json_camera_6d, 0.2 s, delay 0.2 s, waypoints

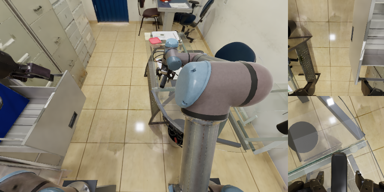R 158 -128 930, -1 58 82, -93 -30 20, 64. L -368 -61 413, 0 14 99, -100 0 0, 88. Camera 732, 1 -58 -81
{"right": {"position": [0.158, -0.128, 0.930], "rotation": [-0.366, 0.756, -0.542, -0.931, -0.304, 0.203], "gripper": 0.064}, "left": {"position": [-0.368, -0.061, 0.413], "rotation": [0.003, 0.991, -0.137, -1.000, 0.004, 0.003], "gripper": 0.088}}

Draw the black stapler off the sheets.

{"right": {"position": [0.156, -0.121, 0.935], "rotation": [-0.364, 0.756, -0.543, -0.931, -0.302, 0.205], "gripper": 0.064}, "left": {"position": [-0.368, -0.061, 0.413], "rotation": [0.003, 0.991, -0.137, -1.000, 0.004, 0.003], "gripper": 0.088}}
